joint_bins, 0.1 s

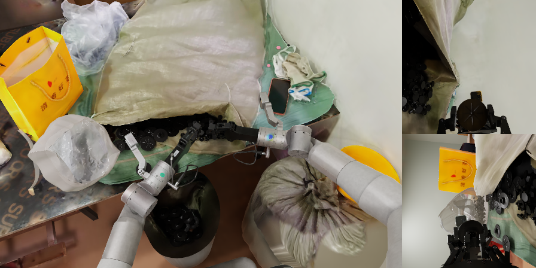R joints 36 41 -56 -59 118 40 36, 530 -148 132, 50 87 -7, 4 -11 -99, 15. L joints -20 5 30 -65 -92 24 -18, 538 -92 132, 61 -79 5, -12 -3 99, 50. Camera 116 19 876, 48 -15 -87, -29 -96 0

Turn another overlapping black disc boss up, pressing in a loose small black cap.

128 128 128 127 128 127 128 31 124 124 128 143 125 134 113 25
